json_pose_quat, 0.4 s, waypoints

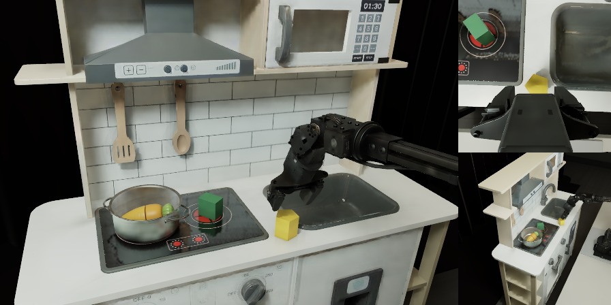R 269 5 137, 41 -1 -91, -2 -100 0, 51. Camera -185 330 451, 83 -39 -39, -41 -91 3
{"arm": {"position": [0.269, 0.005, 0.137], "rotation": [0.004, 0.977, -0.011, 0.212], "gripper": 0.051}}

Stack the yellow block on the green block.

{"arm": {"position": [0.280, 0.002, 0.086], "rotation": [0.007, 0.978, -0.015, 0.206]}}
